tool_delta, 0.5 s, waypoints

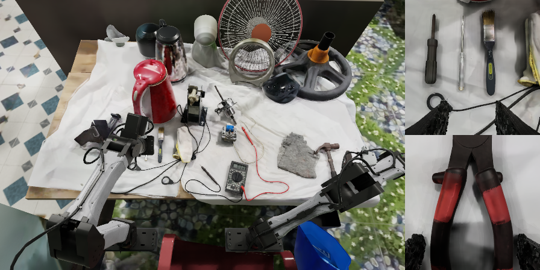R 641 953 349, -3 96 27, 97 9 -23, 76. L -200 807 409, -1 87 49, 100 1 0, 40. Camera 968, 2 87 49, 100 -2 0

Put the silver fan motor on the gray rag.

R522469448504502494501 L500500500500500500501
